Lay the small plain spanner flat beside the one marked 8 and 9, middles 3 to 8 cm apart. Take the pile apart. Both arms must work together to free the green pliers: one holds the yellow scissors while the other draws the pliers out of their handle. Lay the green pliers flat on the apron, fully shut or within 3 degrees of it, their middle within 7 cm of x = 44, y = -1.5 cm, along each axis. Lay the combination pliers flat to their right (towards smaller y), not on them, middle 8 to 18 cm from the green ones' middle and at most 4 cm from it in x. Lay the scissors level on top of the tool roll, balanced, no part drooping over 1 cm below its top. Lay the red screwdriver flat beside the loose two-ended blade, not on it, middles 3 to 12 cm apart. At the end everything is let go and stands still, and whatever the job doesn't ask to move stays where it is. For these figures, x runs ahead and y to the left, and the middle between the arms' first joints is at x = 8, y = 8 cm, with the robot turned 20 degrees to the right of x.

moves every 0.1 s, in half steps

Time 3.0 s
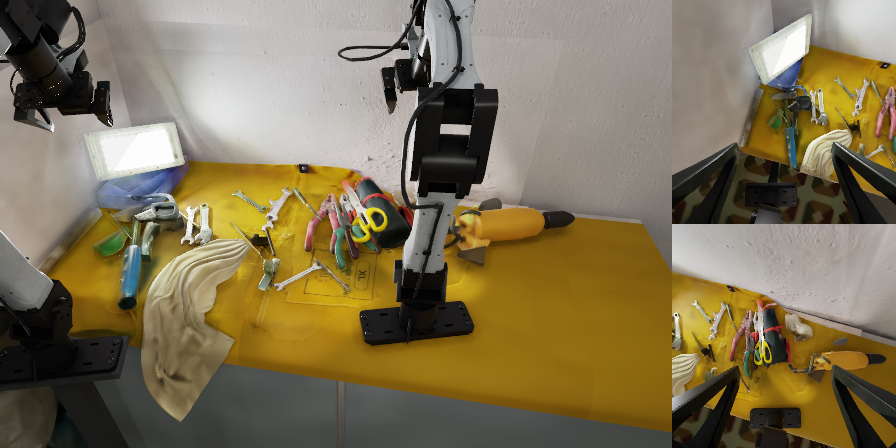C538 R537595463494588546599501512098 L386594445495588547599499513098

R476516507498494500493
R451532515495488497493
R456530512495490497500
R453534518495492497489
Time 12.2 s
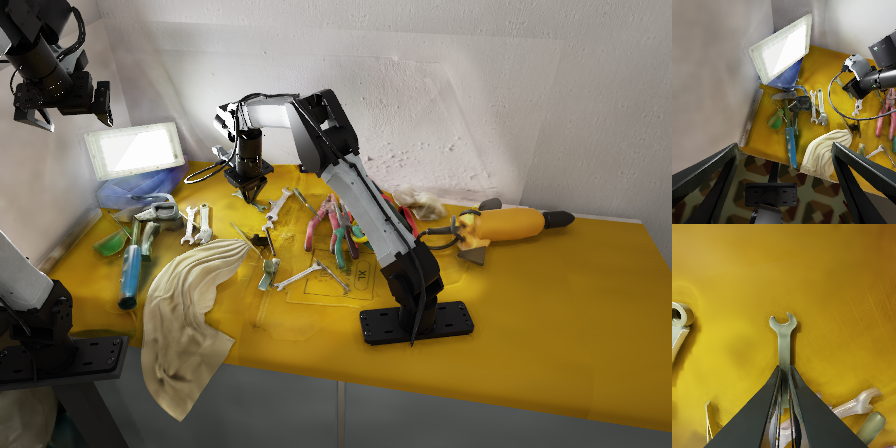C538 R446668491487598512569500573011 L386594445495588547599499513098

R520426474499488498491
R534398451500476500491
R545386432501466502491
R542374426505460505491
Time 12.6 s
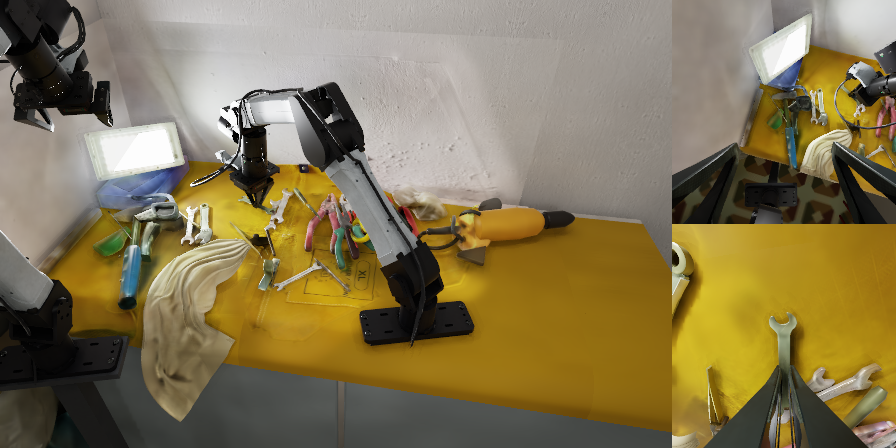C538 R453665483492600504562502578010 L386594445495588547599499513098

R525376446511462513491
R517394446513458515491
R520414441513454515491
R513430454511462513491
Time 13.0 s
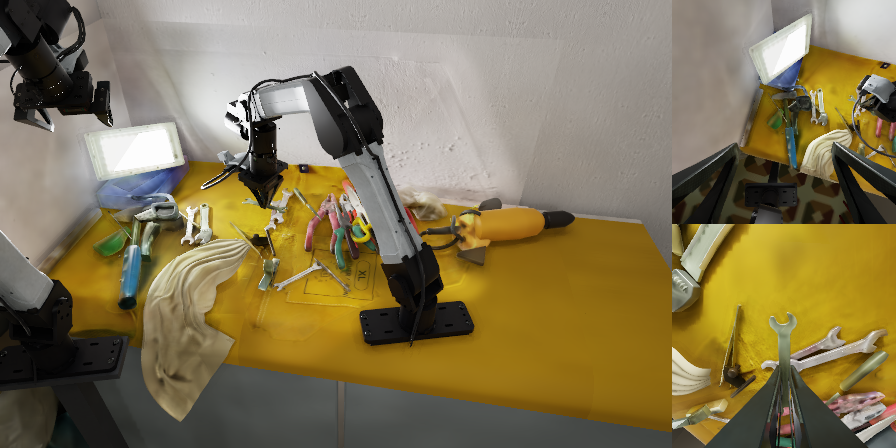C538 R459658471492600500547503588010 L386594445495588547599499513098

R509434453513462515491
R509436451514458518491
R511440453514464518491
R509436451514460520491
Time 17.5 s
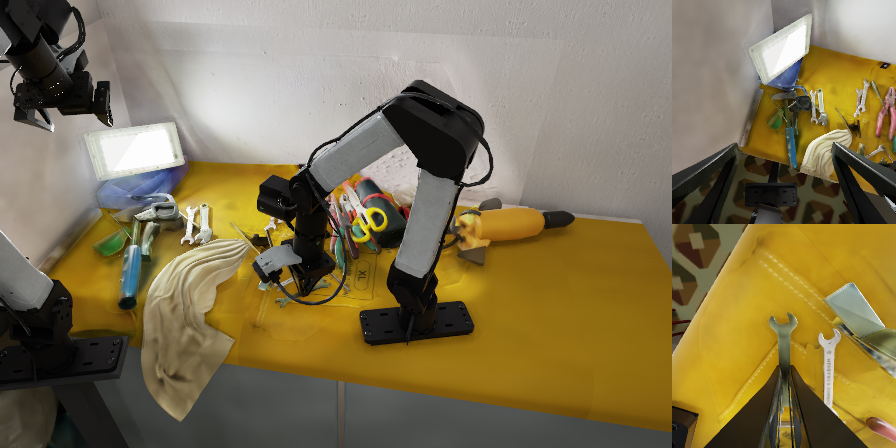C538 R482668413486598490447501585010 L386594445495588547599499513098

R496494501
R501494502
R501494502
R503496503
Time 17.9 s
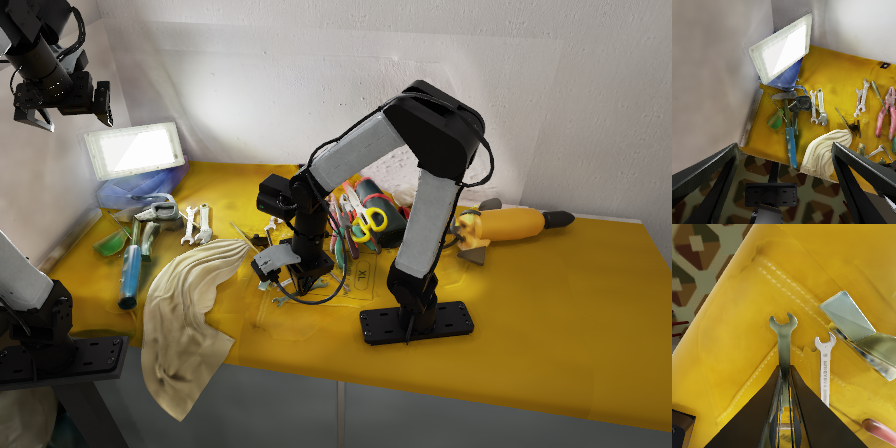C538 R482667413485598489447501585010 L386594445495588547599499513098

R503496503
R501496502
R499496504
R499498504
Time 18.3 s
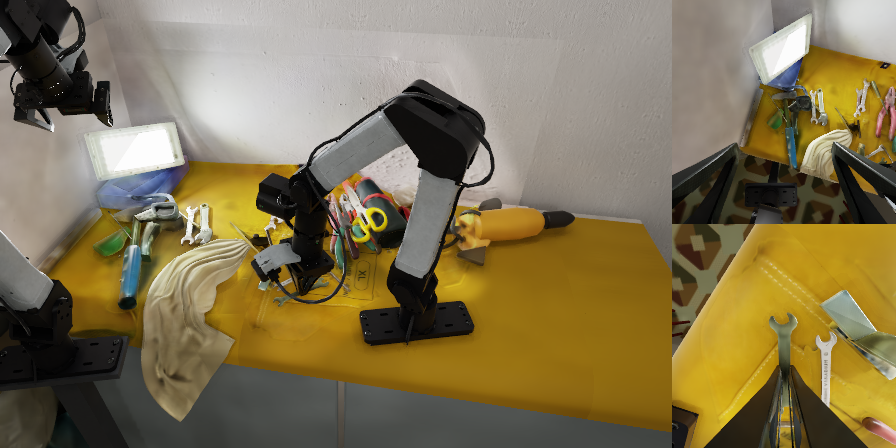C538 R482667413485598489447501585010 L386594445495588547599499513098

hold
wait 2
R501500502502502499517
R501500502502502499517
R502500500500500500514
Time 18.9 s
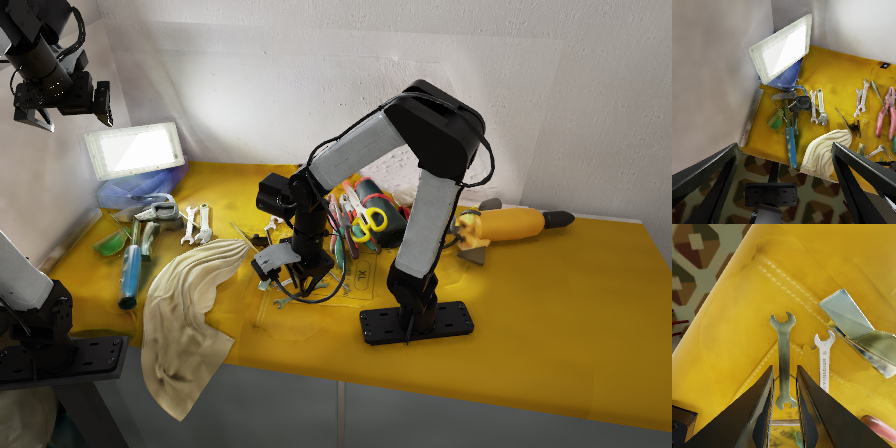C538 R482667413486598490447501585026 L386594445495588547599499513098

hold
hold
hold
R505472503
R511444507
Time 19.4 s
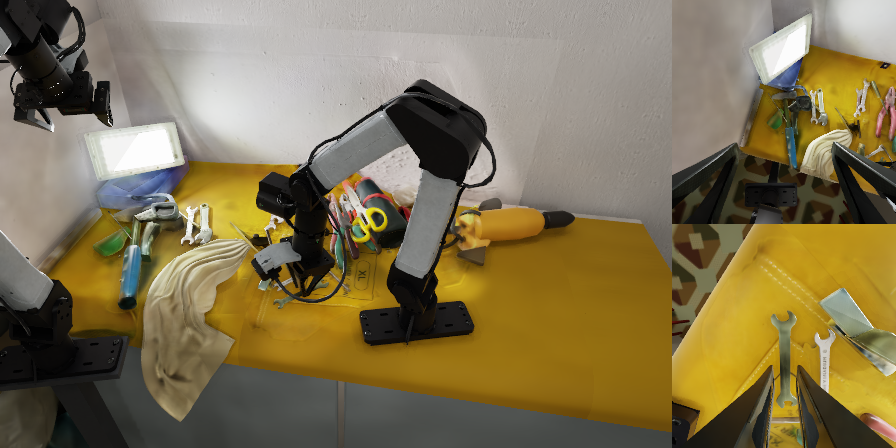C538 R482665414485598490447501585026 L386594445495588547599499513098

R509446506
R520452511498510500500
R536464513495522495500
R546468521496534493500
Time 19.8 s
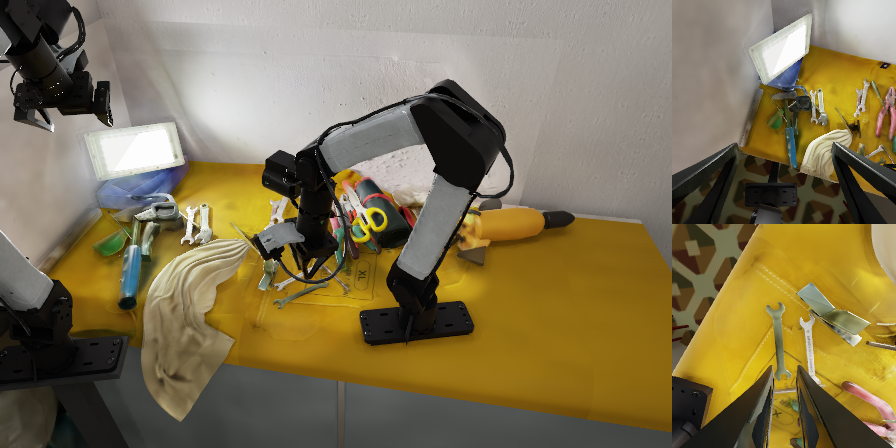C538 R485656417483598492453499588026 L386594445495588547599499513098

R543468528497542497500
R544474533497548497500
R545480535495550497500
R543480537497550497500 L523514497499500498494
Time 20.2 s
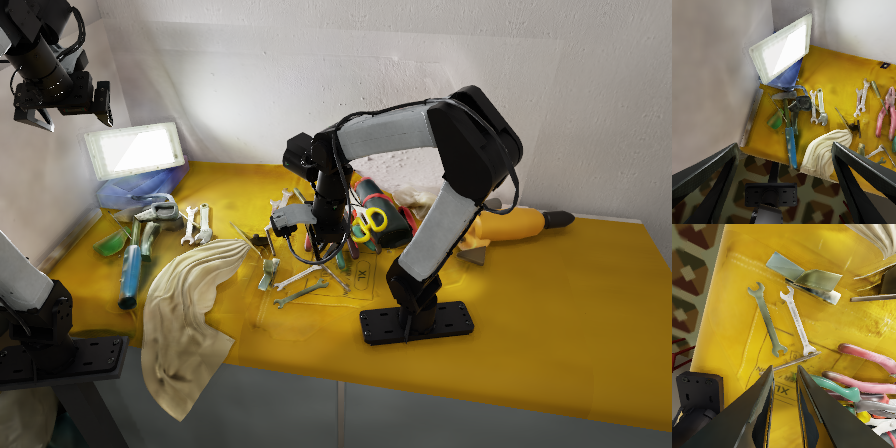C538 R491652423482598495476500597026 L386595445495588546599499513097

R542480539497550497500 L549528493497502497494
R535480533499544498500 L570540492497502495487
R532482530499540498500 L574540493499498494490
R529484525499534498500 L569534494504494493495
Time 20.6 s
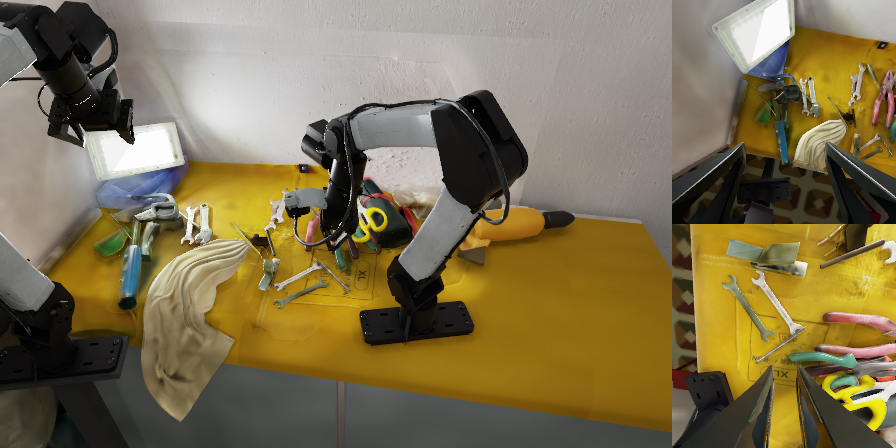C538 R497649428482598499499501600026 L398603443499591541600498507084

R519490517498524500500 L544516498505492495500
R518490519500524500500 L544516498506492493490
R520488521500526500500 L551520500506492493490
R524484528500532500500 L567534495503494495494
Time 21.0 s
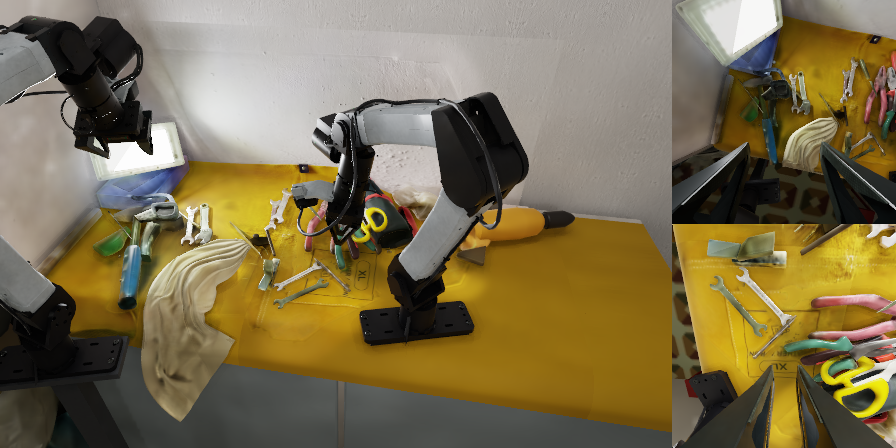C538 R501647431482598501513502599026 L407607441501591540600496507074

R517488524500524500500 L550524497503494495500
R517488523500524500500 L549526503503492495490
R522488522500526498500 L554532505501492496490
R527486527500532498500 L570544500499494496494
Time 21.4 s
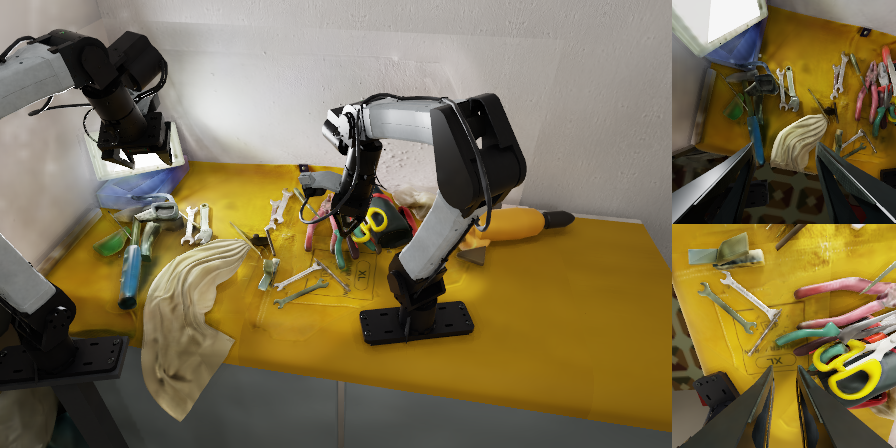C538 R504645435482598503526502596026 L417612439504592540600493506065

R517490523500524498500 L553534502499494496500
R517490523500524500500 L551532502499494496490
R521490523500526500500 L555532501501494494490
R526488529498532500500 L571542496499496496494
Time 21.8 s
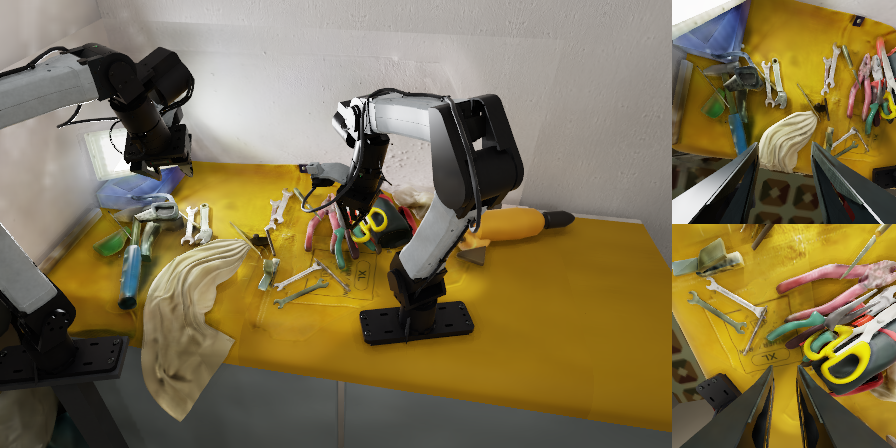C538 R508643438482598506539501592026 L426618438506592538599491506055

R517490523498524500500 L554536498
R517492523498524500500 L553534502499494496490
R521494523499528498500 L555534501501494496490
R526492529497532497500 L571544496499496496494
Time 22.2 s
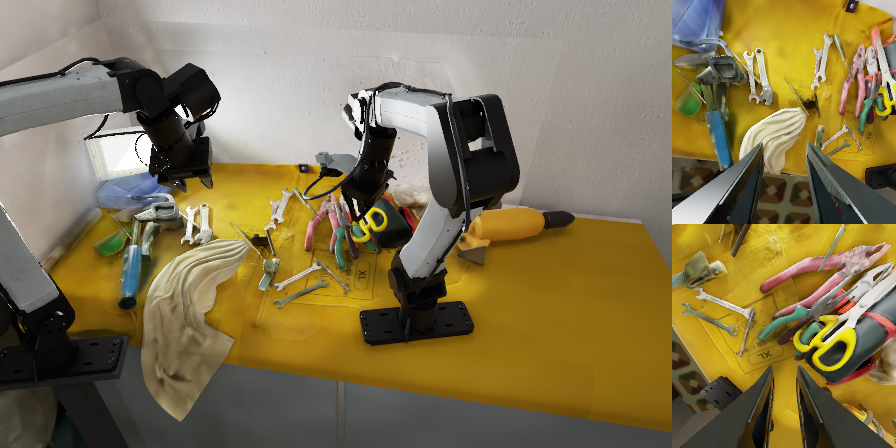C538 R511641441483598508551501586026 L436624437508593536599489505045

R519494523499524498500 L554536496
R519494523498524500500 L551538500499496496491
R521496523498528500500 L556536499499496496491
R524492530498532500500 L571544494497498495495
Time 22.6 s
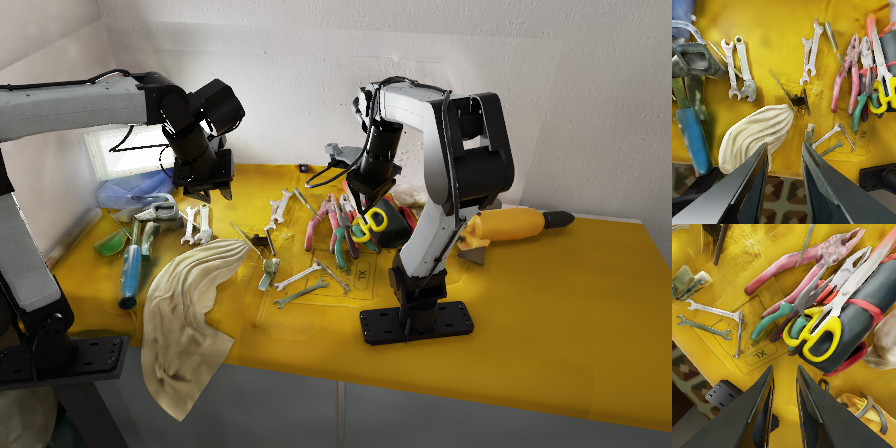C538 R514639444484598510562502578026 L445630436510593535599488505037

R517496524499524498500 L557538495
R517498524499526498500 L558532497499498496500
R519500525496528499500 L566528497500498492500
R524500530498534500500 L581534494498498489500
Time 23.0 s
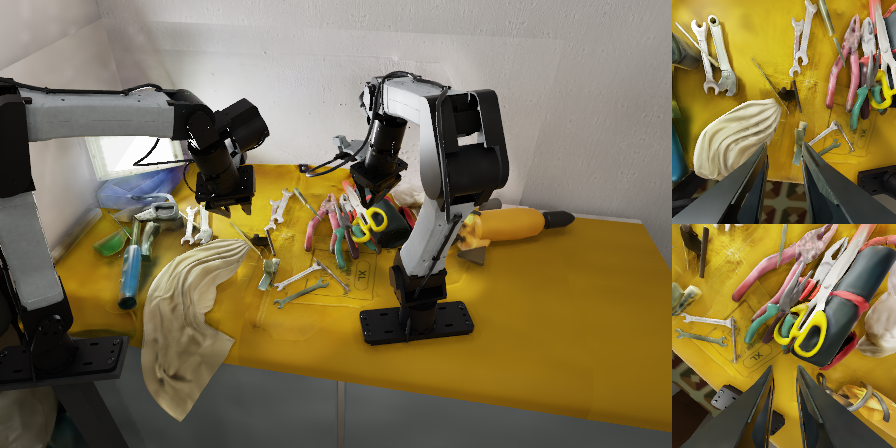C538 R517638447486598512572502569026 L454637434510594532599488504037

R517500524498526500500 L564524497498498491500
R516504526499526498500 L566524499498498491500
R517506533500528498500 L570524498498498489500
R524508538500532498500 L585532495498500489500
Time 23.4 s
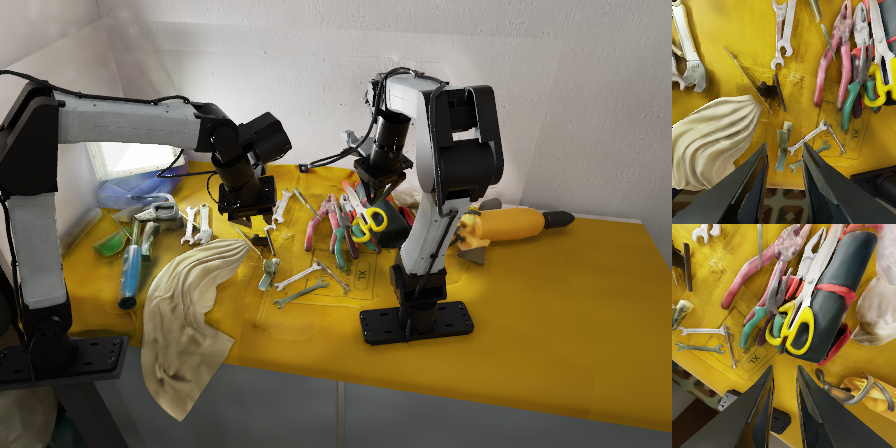C538 R520638450488599512581503559026 L464643434513594531599485504037

R517508531500526498500 L565528493497500493500
R518516539502524499500 L567528495496500493500
R518528547502524499500 L573526497496498491500
R522538554502528499500 L585532497496500489500
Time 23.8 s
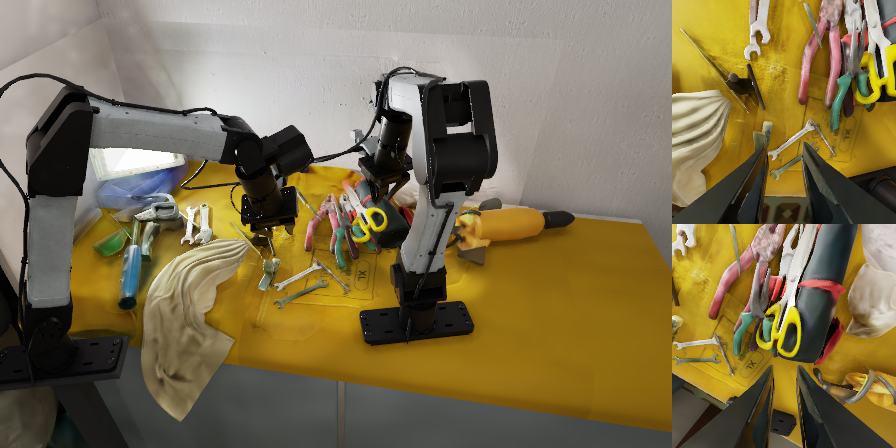C538 R523641454490599512587503549026 L474648433516594529598482504037

R516530545504522499500 L565528493496500493500
R509520533504512499500 L564528499
R504512519504506499500 L568524506
R505512514 L574524509
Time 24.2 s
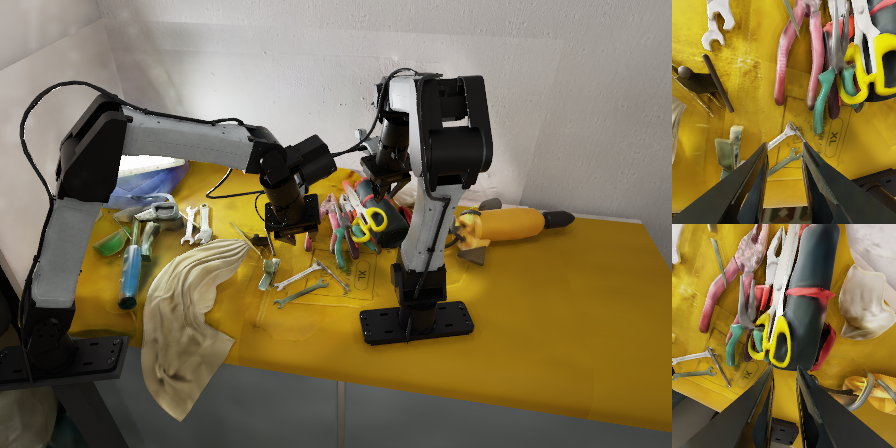C538 R524643457490599514590503544026 L485653434519594529598479504037

R504512511 L561530502
R504512509 L543526500
R503510507 L533520501
R503508503 L524516502
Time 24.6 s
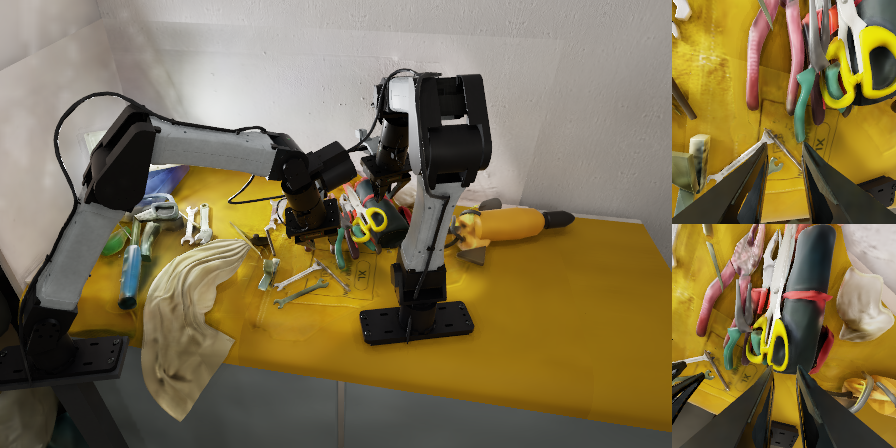C538 R524643459491599515590502543026 L493656435520594529597478504037

R502506500 L518514500
R501506496 L515516497
R501504496 L513516497
L511518496
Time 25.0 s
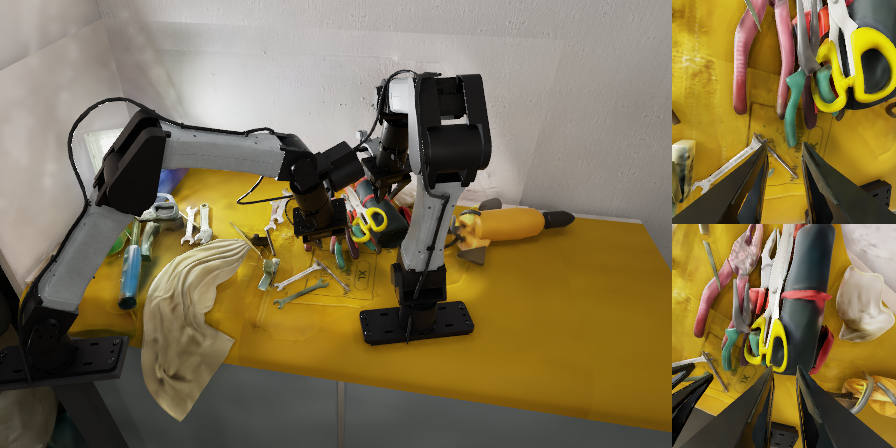C538 R524644459491599514591502542026 L497657436521594529597477504037

L511518496
L510516494
L503514495
L500512492
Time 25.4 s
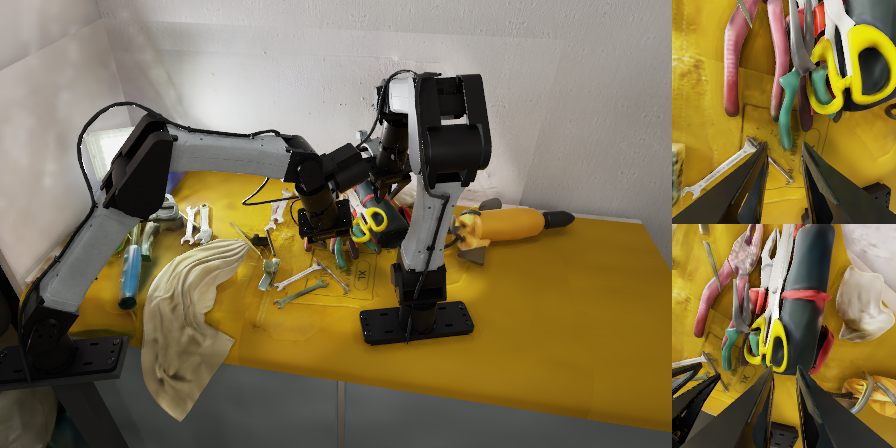C538 R524644459491599514591502542026 L498658436520594529597478504037

L496510493
L497510493
L497510493
L497510493
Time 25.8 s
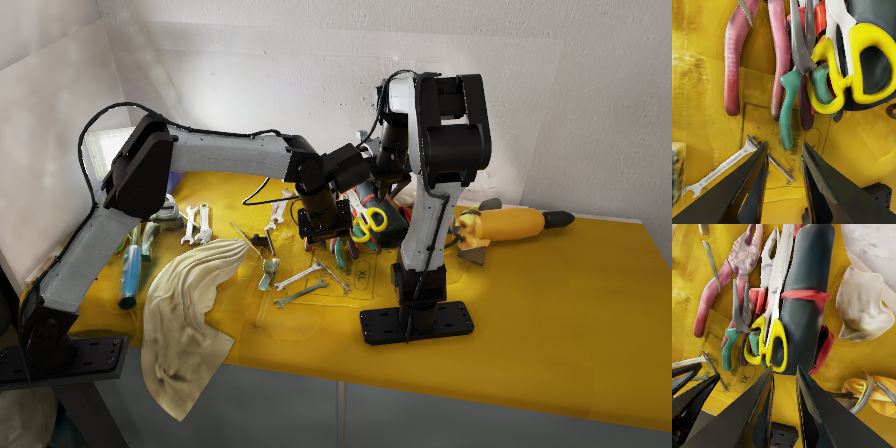C538 R524644459491599514591502542026 L498658436520594528598478504037

L497510495
L497508497
L498504500
hold
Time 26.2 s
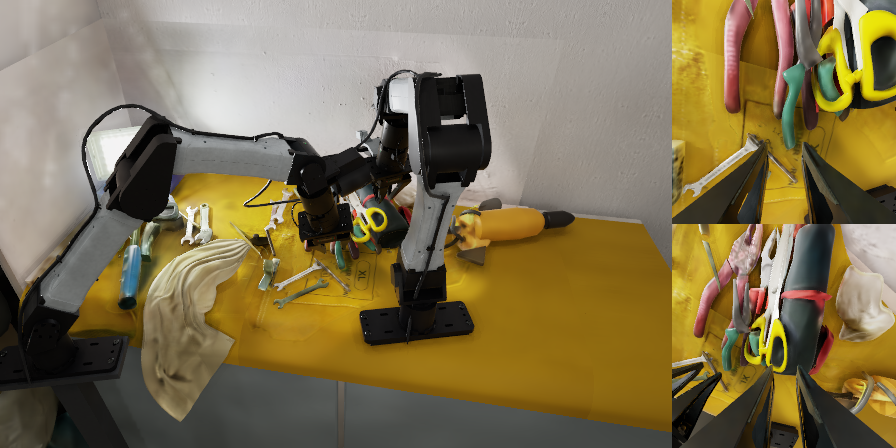C538 R524644459491599514591502542026 L498659435518595527598480504037

hold
hold
R500518502 L504512507499498498488
R499532504 L510524511494496499488
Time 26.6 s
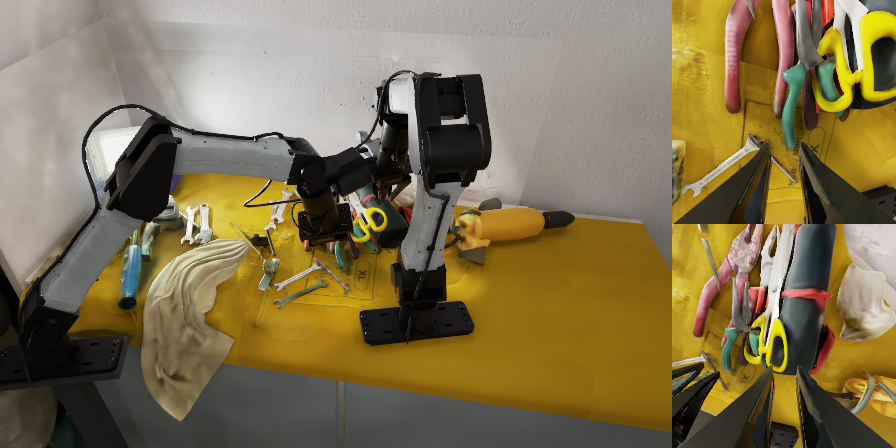C538 R524645458491599513591502542026 L498660435518595527598480505028

R499540504 L513532513492494498494
R497534512504502501500 L513532513490492498500
R496518516506502501500 L505524505490494498500
R496514518508502502500 L501516506493496496500
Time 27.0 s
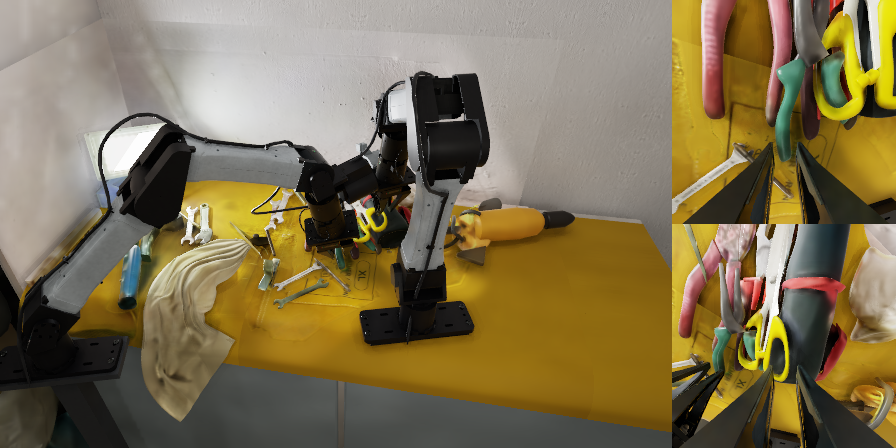C538 R524651457492599512591503542026 L501664436517595526598481507026

R496514516506502501500 L500512508495498497500
R497518512 L502516511495498497500
R495518511 L504522511
R495516511 L506522512
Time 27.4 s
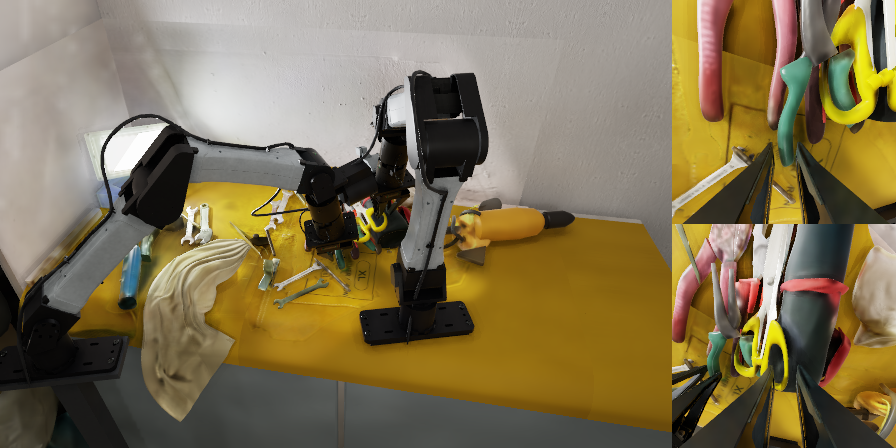C538 R524654458491599513591503542026 L500667436516596525598482508026

R495514511 L507518512497498495500
R497508512 L508508510497498493500
R498504510 L508502510497498493500
R496500509 L506500510497498493500
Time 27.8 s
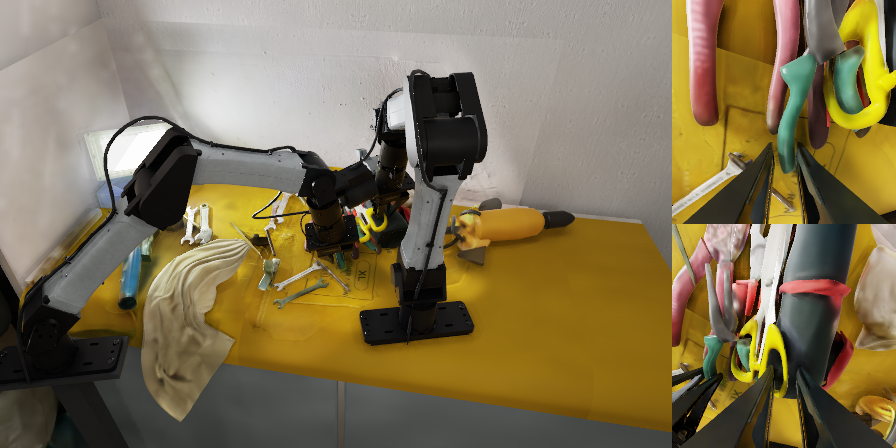C538 R524655459491599513591502542026 L500668437516596525598482508026

R496500507 L504502509497500495500
R497500505 L504502509
R497500505 L504502509
R497500503 L504502507
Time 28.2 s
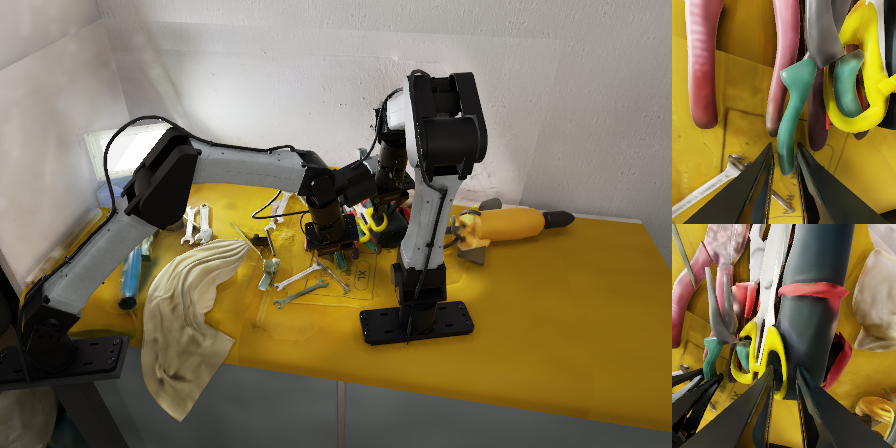C538 R524655459491599514591502541026 L501668438517596524598481509026

L503502503
hold
hold
hold
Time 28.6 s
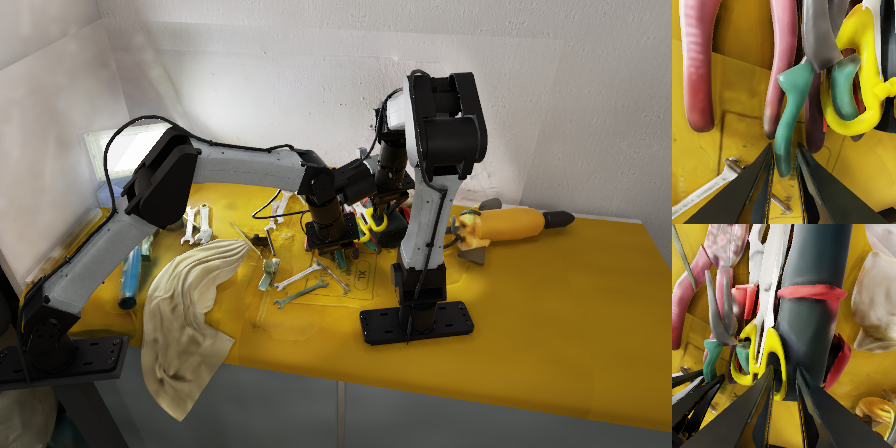C538 R524655460491599514591502541026 L501668438518596523597479509026

hold
hold
R500500500500500500474 L498502500500500500474
R500500500500500500474 L498502500500500500474
R500500500500500500490 L500502498500500500485
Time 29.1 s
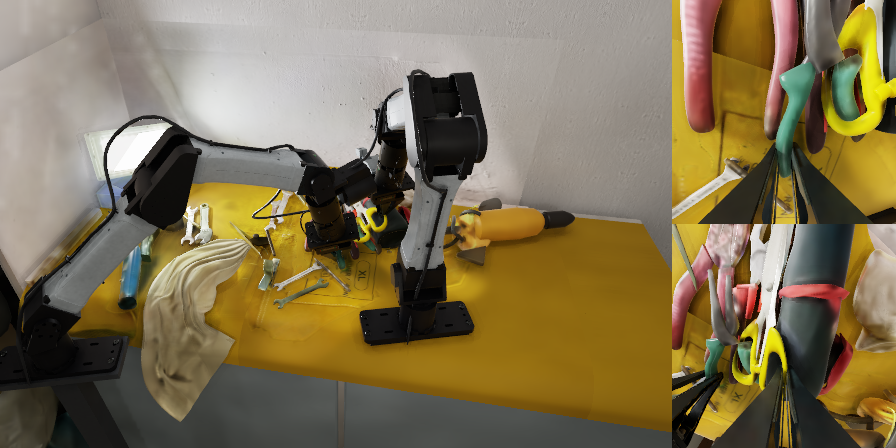C538 R524655459491599514591503541006 L501668438518596523597479509016

R502500500500500500495 L500502498500500500485
R502500500500500500495 L500502500500500500485
R502500500500500500495 L500502500
R500494500 L500494500
R500490500 L500488498
R500484500 L500484500
R501478502 L500480500
R499472504 L493474513515498508490
R499466504 L486470523530498513490
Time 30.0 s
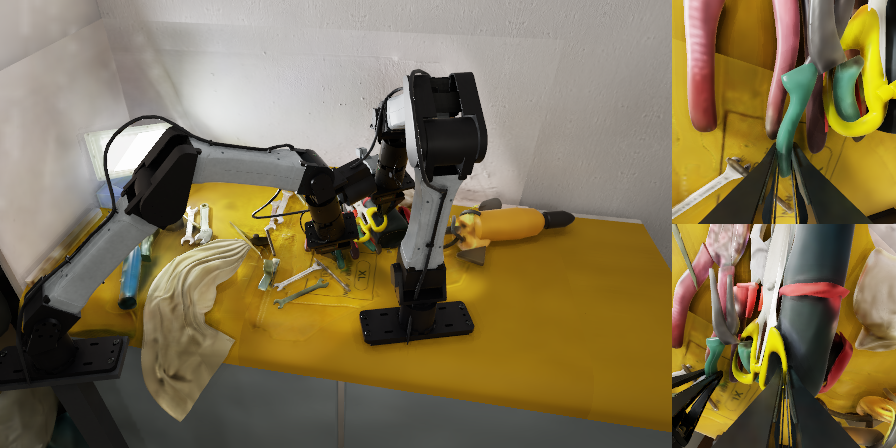C538 R524654459491599513591503541006 L501668438517596524598480509016

R499460506 L481462539543496520490
R499456504 L477456546554494523490
R501456506 L477454544552498524490
R501456506 L481452539546504523490
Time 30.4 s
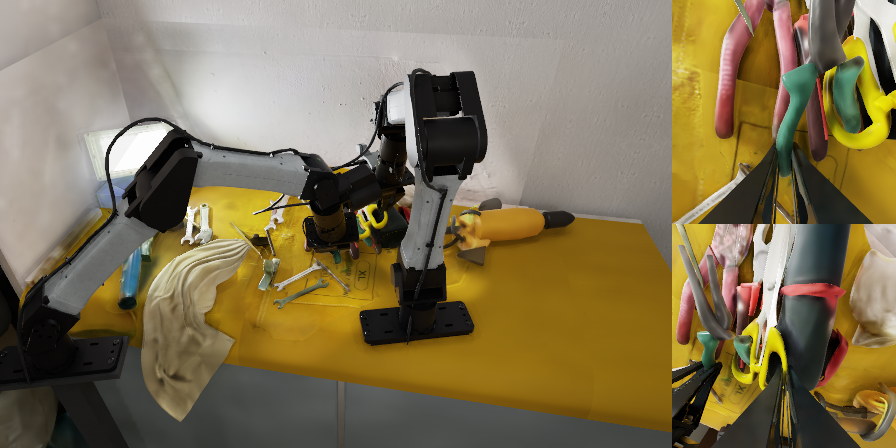C538 R524652459491599512591503541006 L499666442508591541599488505016

R502458509506500499495 L487454530540510524490
R502460511508500500495 L490454524538514523490
R503464513508500500495 L488454526535516525490
R503466513510500500495 L486452532533516526490
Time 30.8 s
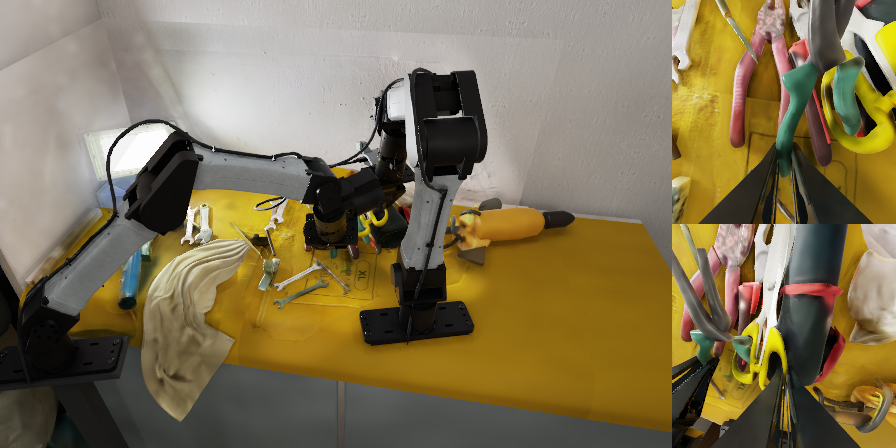C538 R524650459491599511591504541006 L497664444503585552600499496016

R503466513510498502495 L482444543530512519490
R505468514510498502495 L478432550525506514490
R505466515510498502495 L477424554523502507490
R505466515510498502495 L476412558524500504490
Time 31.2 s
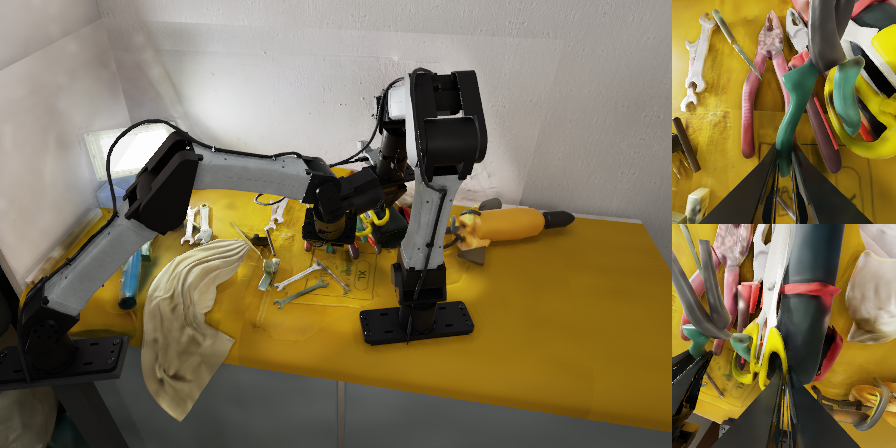C538 R525650459491599511591504541006 L495662447500583556599508489016

R505468515510498500495 L480414551523498499490
R505470514510500500495 L483410545521496497490
R507470512508500500495 L484408543520494492490
R506470512508502502495 L483398545519492488490
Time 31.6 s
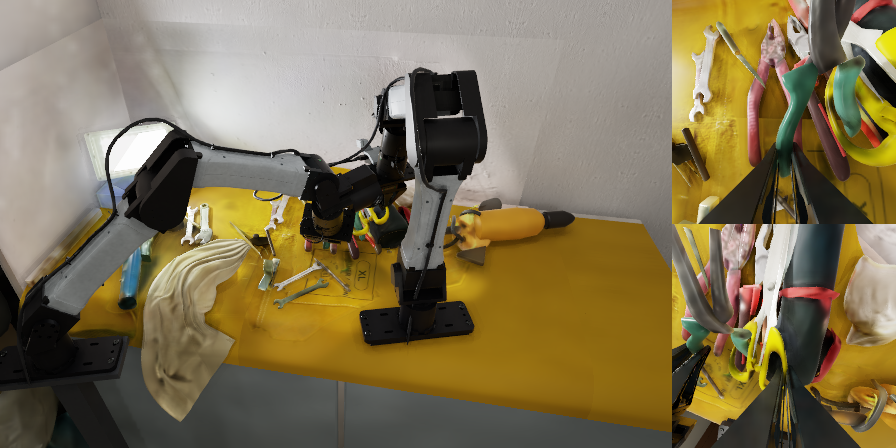C538 R525649459491599511591504542006 L494661449499582557598511486016

R506470512508502502495 L483390547520490486490
R506472510508500500495 L483388545520488484490
R506472510508500500495 L487396536520490486490
R504476509506500499495 L491398529516490483490
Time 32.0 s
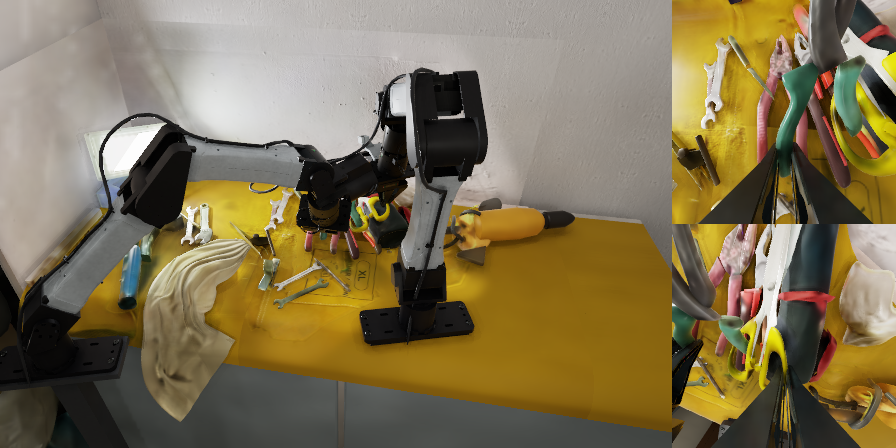C538 R525647460491599513591503541006 L493658452499581558599509488016

R503484505 L492400525512490482490
R497492503 L493398523511490480490
R496498501 L493402519509490479490
R496500501 L497400512501488471490
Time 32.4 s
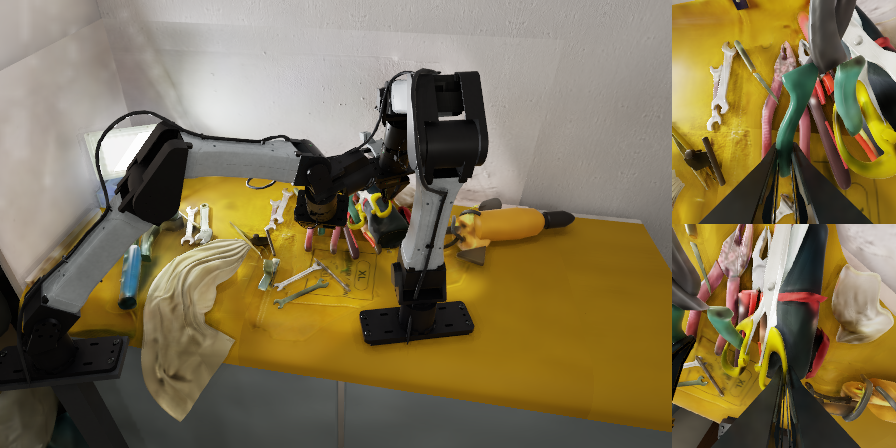C538 R526646460491599514591502541006 L492656453500582558599507490016

R495500503 L503402505492486463490
R496500501 L503406503496488466490
L505410505501490471490
L504414507505492479490
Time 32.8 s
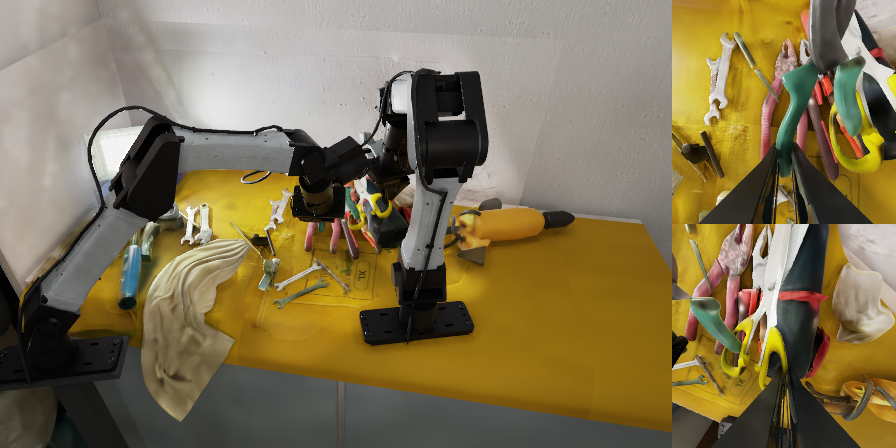C538 R526646460492599514591502541006 L491654453504585553600499494016

L504420507508494481490
L504422509510494484490
L504420511510494484490
L504426511509494486490
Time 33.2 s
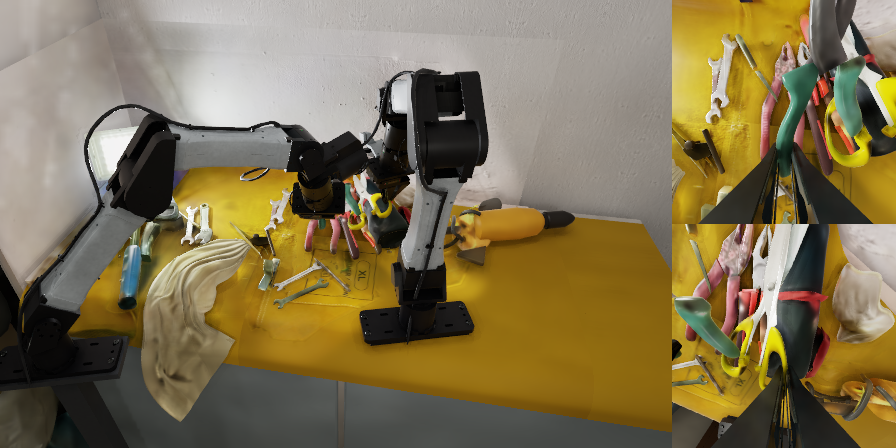C538 R526646460491599514591502541006 L492650453506585553600496495016

L502440509509496488490
L498466508506498493490
L495496505
L495516505
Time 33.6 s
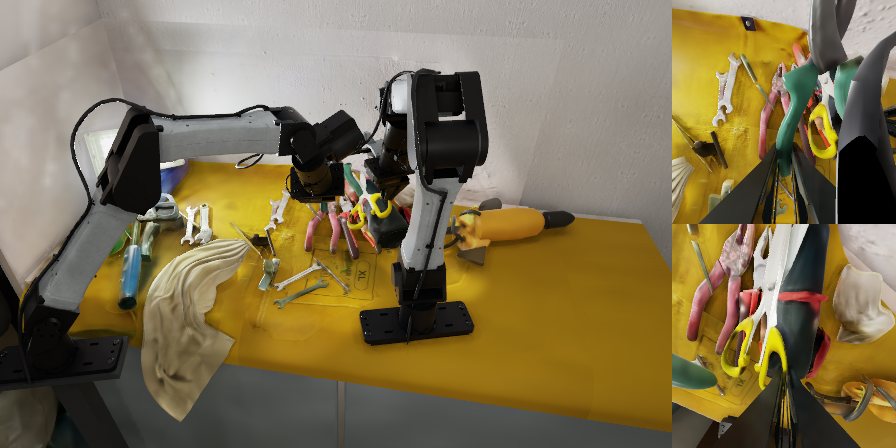C538 R526646460491599514591503541006 L493641454511582556599489496016

L497522503
L498522501
L500522500
L500520500
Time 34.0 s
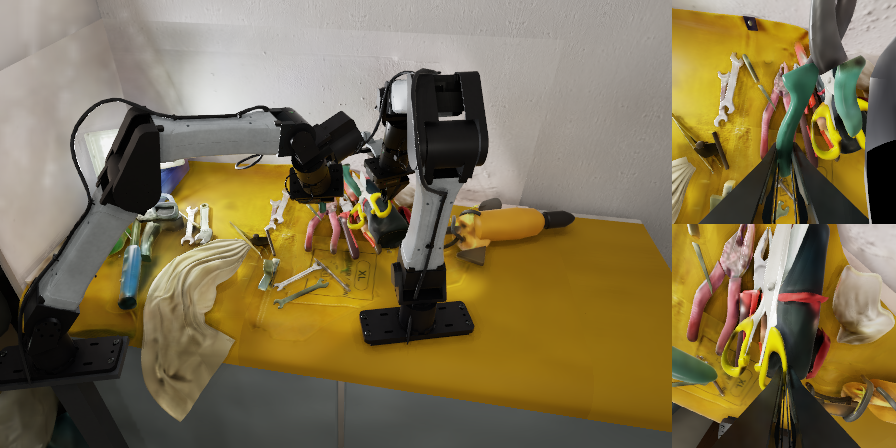C538 R526646460491599514591503541006 L492642454510582556599490496016

L502516500
L502514500
L502512499
L502512499
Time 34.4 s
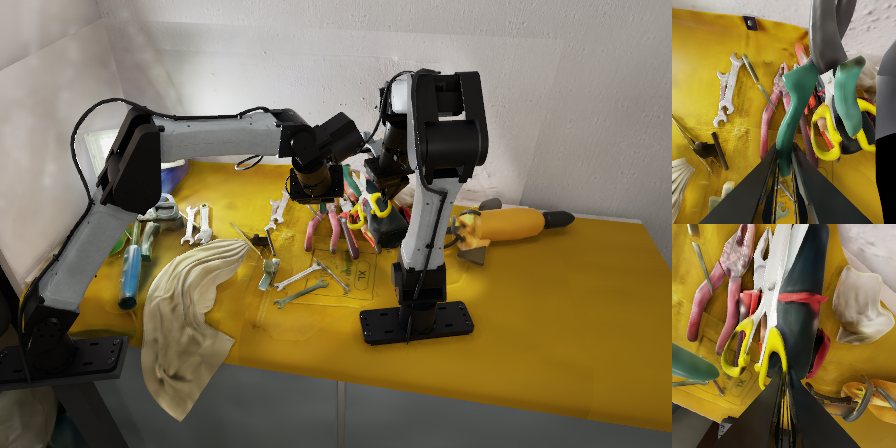C538 R526646460491599514591503541006 L492642454510582556599491496016

L502512499
L502508499
hold
hold
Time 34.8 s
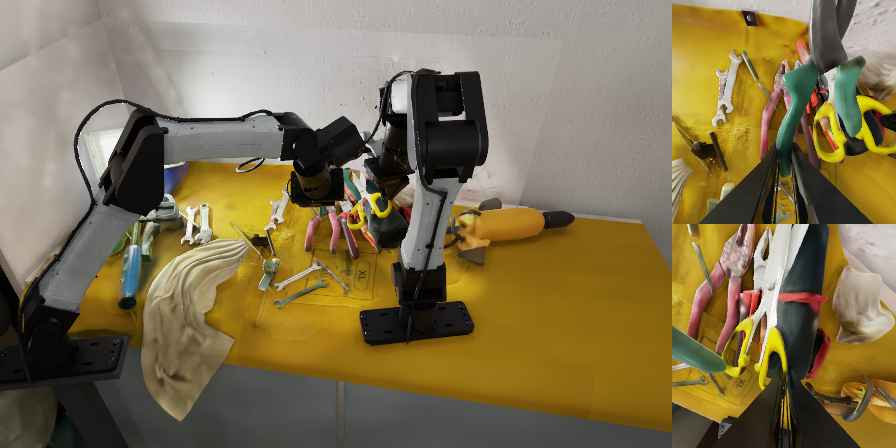C538 R526646460491599514591503541006 L492644454509583556600492496016

L500496500
L500496500
L478496489502514499490
L454496477502528499490
R509504498501500513495 L438488467503540497490
R518506494500500527495 L453452474506546483490
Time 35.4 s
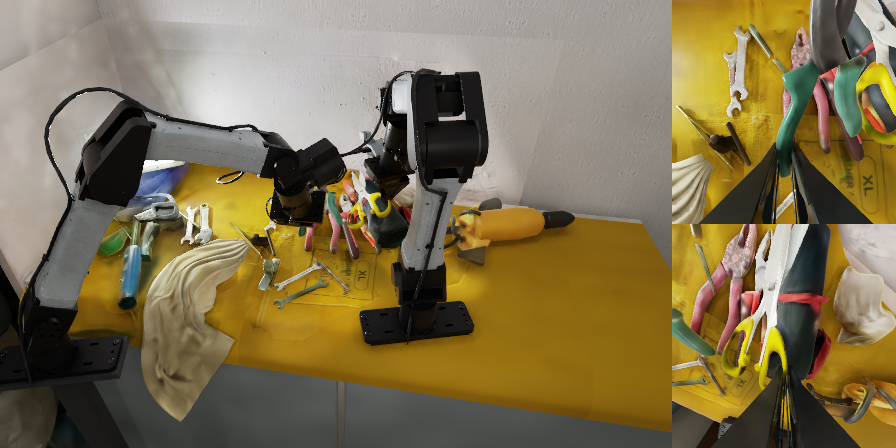C538 R526646460488598515591505541006 L480653448507586551599501485016

R527510492501500539495 L495436495511542472490
R525512489501496548495 L522448503511538472490
R515510489502492552495 L542470506507530477490
R509510488503490556495 L539490499502526484490
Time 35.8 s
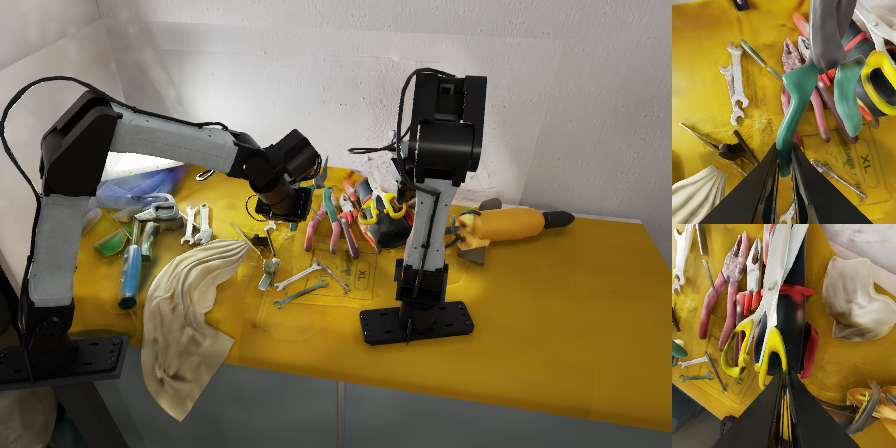C538 R535646460470594518591522536006 L479650449521583552595495470016

R501514486501488556495 L535494498501522486490
R498516483499486557495 L533500501501520486490
R486512482498486543495 L529508501499520487490
R479504485497488530495 L529512501498518489490
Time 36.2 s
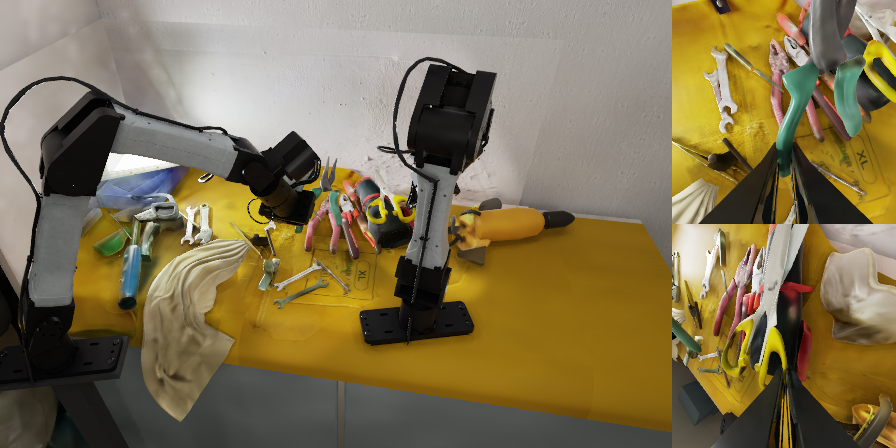C538 R539649459452585519584539538006 L482651449527581551592494462016

R474496490500490518495 L533512501498516491490
R476496490496494516495 L539516501498516491490
R480498489495496513495 L546512498498512491490
R482500490493496513495 L554502496498510491490
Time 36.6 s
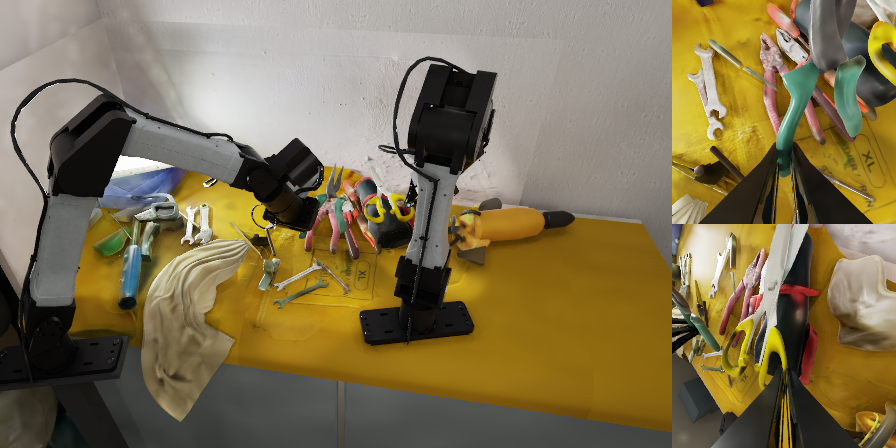C538 R538648459448583519581542541006 L484656449528582550590495458016

R486502491493498511495 L564490499498508489490
R489502493494498507495 L570480498499506487490
R495500497 L567480493498506489490
L556488489496504491490
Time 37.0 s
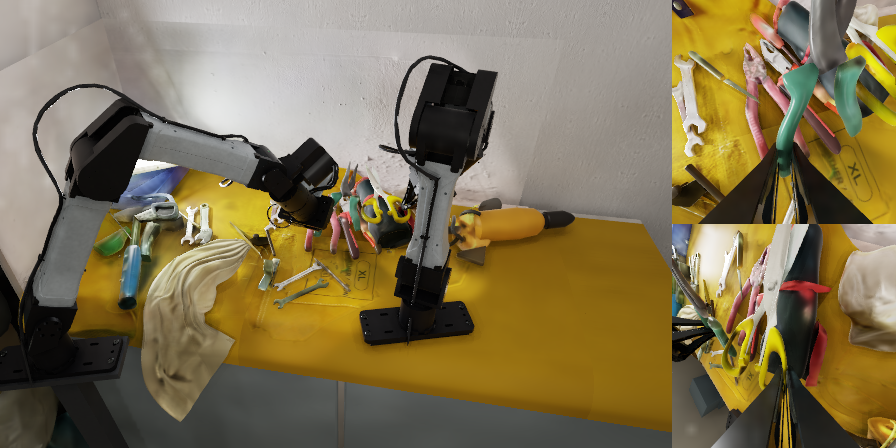C538 R536649458444581517579546540006 L492655451532580550589493456016

L540492489495502495490
L531492491495500495490
L529488492495500495490
L530486495497500493490
